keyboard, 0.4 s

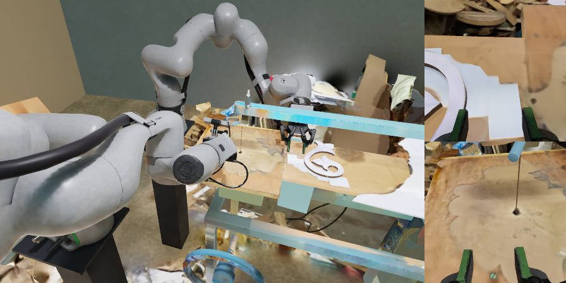R 31 548 765, 25 45 86, 96 1 -28, 38. L 327 619 866, -18 54 -82, -98 0 22, 49. Camera 652, 0 56 83, 100 0 0

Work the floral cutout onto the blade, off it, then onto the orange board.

L> a4 f4 s1 q1 x1
